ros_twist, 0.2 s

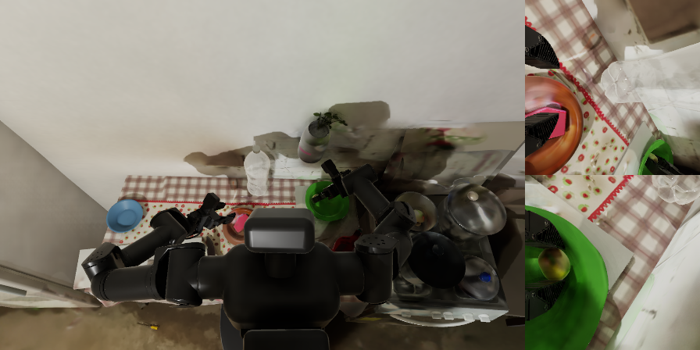R 470 -226 31, 11 44 -89, 57 -76 -30, 37. L 382 187 119, 51 -51 -69, -71 -70 0, 55. Camera -155 39 1399, 49 -1 -87, -2 -100 -1

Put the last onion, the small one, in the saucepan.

right_twist: {linear: {x: 0.006, y: -0.003, z: 0.011}, angular: {x: 0.01, y: -0.02, z: 0.00}}
right_gripper: {position: 0.000}
left_twist: {linear: {x: 0.000, y: 0.000, z: 0.000}, angular: {x: 0.00, y: 0.00, z: 0.00}}
left_gripper: {position: 0.055}
